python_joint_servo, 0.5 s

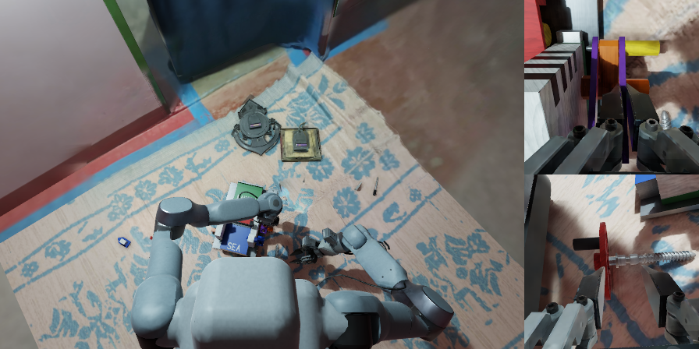R joints -62 38 -12 84 19 -3 -61, 206 -142 125, -18 75 -63, 93 -9 -37, 33. L joints 9 -81 73 -69 -135 28 -60, 358 -44 71, -3 1 -100, -23 -97 0, 5. Camera 48 -24 1555, 35 0 -94, 0 -100 0
right.servo_j([-1.089, 0.672, -0.215, 1.468, 0.334, -0.051, -1.061])
right.gripper.move(0.033)
left.servo_j([0.160, -1.413, 1.273, -1.211, -2.363, 0.482, -1.046])
left.gripper.move(0.005)

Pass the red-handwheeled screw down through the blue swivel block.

right.servo_j([-1.128, 0.645, -0.195, 1.534, 0.299, -0.089, -1.056])
left.gripper.move(0.000)
